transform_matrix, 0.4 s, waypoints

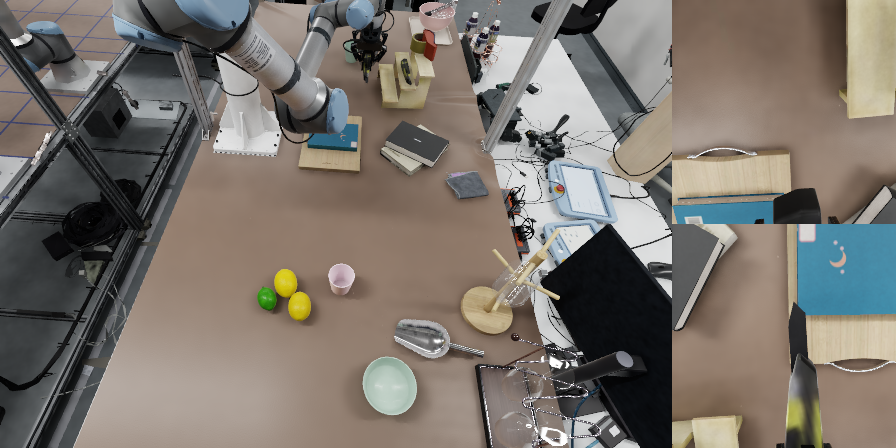R 459 139 243, 0 10 -99, -100 4 0, 28. L 462 202 245, -3 -34 -94, 100 -6 -1, 47. Camera 388 -1142 997, -1 57 -82, 100 6 3
right matrix: -0.035 -0.999 0.004 0.459 -0.994 0.035 0.103 0.139 -0.104 0.000 -0.995 0.243; gripper: 0.028
left matrix: 0.049 0.998 -0.028 0.462 0.940 -0.056 -0.337 0.202 -0.338 -0.010 -0.941 0.245; gripper: 0.047

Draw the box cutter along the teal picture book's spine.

right matrix: -0.035 -0.999 0.002 0.459 -0.994 0.035 0.103 0.139 -0.103 0.001 -0.995 0.244; gripper: 0.000
left matrix: 0.049 0.998 -0.028 0.453 0.940 -0.056 -0.337 0.237 -0.338 -0.009 -0.941 0.301
